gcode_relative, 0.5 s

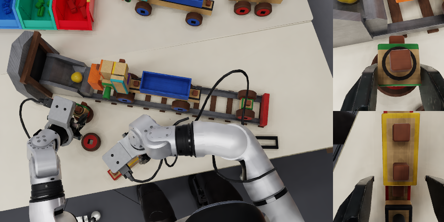R 219 128 73, -15 23 -96, 87 49 -2, 48. L 351 262 66, 60 -35 -72, -50 -87 1, 31. Camera 138 62 822, 23 -4 -97, -17 -98 0

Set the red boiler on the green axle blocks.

T1 G91 G1 X-0.5 Y0.2 Z-0.9 A-0.2 B-0.1 C0.4 S47.1
T2 G91 G1 X0.0 Y0.0 Z0.0 A0.0 B0.0 C0.0 S0.0
